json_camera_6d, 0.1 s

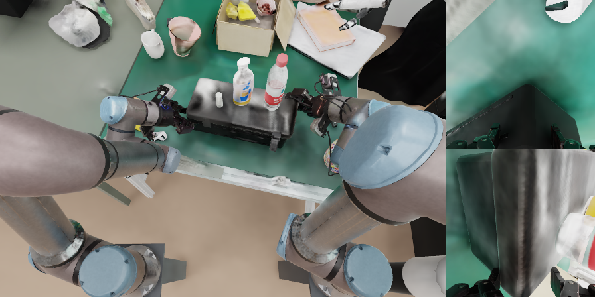R 243 -165 921, -52 -28 81, -66 -47 -58, 63. L -115 -112 956, 61 -3 79, -51 -78 37, 63. Camera 911, -2 -41 -91
{"right": {"position": [0.243, -0.165, 0.921], "rotation": [-0.547, 0.835, -0.061, -0.659, -0.475, -0.584], "gripper": 0.063}, "left": {"position": [-0.115, -0.112, 0.956], "rotation": [-0.605, 0.626, 0.491, -0.508, -0.779, 0.368], "gripper": 0.063}}

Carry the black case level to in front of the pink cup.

{"right": {"position": [0.219, -0.176, 0.925], "rotation": [-0.543, 0.838, -0.064, -0.656, -0.470, -0.590], "gripper": 0.063}, "left": {"position": [-0.130, -0.124, 0.957], "rotation": [-0.600, 0.618, 0.508, -0.498, -0.785, 0.368], "gripper": 0.032}}
